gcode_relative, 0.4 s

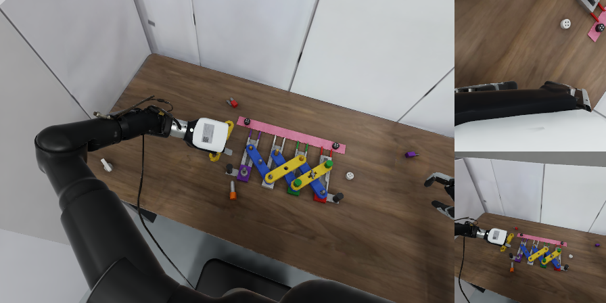R 418 -348 137, 16 31 -94, 79 53 31, 37, tips -47 130 169, -44 182 167, -39 122 101, -55 121 97, -76 122 92. L 403 242 70, 24 -5 -97, -10 -99 3, 29, tips 29 133 176, 27 178 174, 27 120 107, 46 120 106, 67 124 106. Camera 56 99 807, 42 13 -90, 31 -95 0

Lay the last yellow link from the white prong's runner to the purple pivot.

T1 G91 G1 X0.0 Y0.0 Z0.0 A0.0 B0.0 C0.0 S44.9
T2 G91 G1 X-16.1 Y-80.3 Z13.2 A0.5 B-0.2 C-25.7 S13.8
